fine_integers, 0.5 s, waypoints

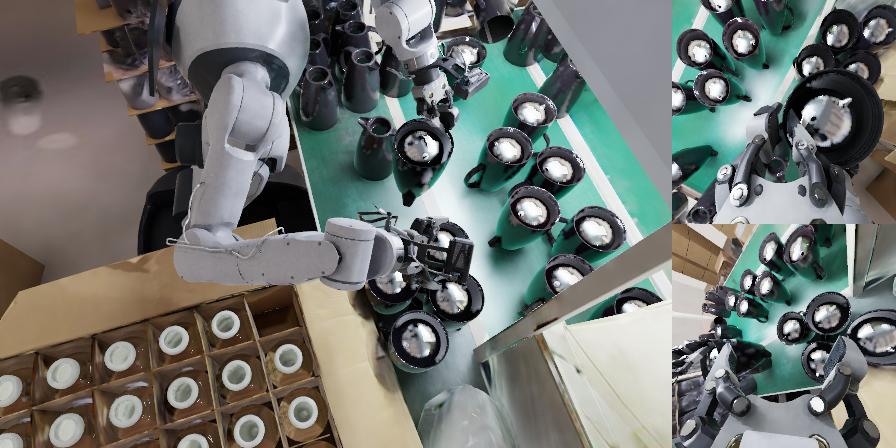R 358 -517 390, 79 21 -58, -21 -79 -57, 121. L 415 -229 395, 39 -51 -77, -79 -62 2, 6. Camera 129 -823 1147, 4 45 -89, 100 -8 0
35809,-51652,38993,-23668,6280,-10950,12060,41511,-22860,39549,24235,-11689,8702,581

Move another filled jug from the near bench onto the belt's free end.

35808,-51652,38990,-23680,6284,-10945,12060,45322,-16104,37450,24644,-10911,8847,0
